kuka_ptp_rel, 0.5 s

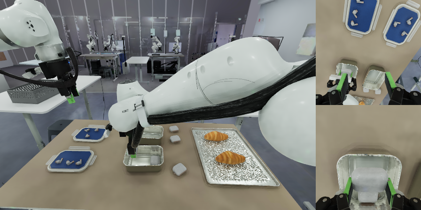R joints 54 18 -5 -104 2 122 -42, 414 70 86, 0 0 -100, 100 3 0, 60. L joints -1 -18 -4 -112 -9 97 -109, 468 323 333, 4 -14 -99, 96 28 0, 66. Camera -83 -43 575, 90 0 -44, 1 -100 1

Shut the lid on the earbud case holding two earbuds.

R: PTP_REL {A1 -0.44, A2 4.02, A3 0.56, A4 -2.26, A5 0.31, A6 6.28, A7 -0.14}
R: GRIP(24.8)
L: GRIP(65.8)
